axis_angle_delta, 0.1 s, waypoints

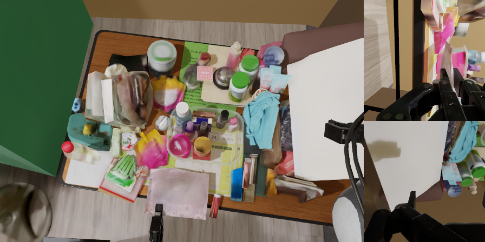R 349 -356 394, 48 0 -88, -2 100 -1, 88. L 173 59 43, 97 -3 -23, 23 1 97, 12. Camera 148 -10 1034, 29 1 -96, 4 -100 0

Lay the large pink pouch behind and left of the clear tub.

left position: 0.1 -0.5 9.7; rotation: 0.46 0.88 0.08 2.2; gripper: 0.0
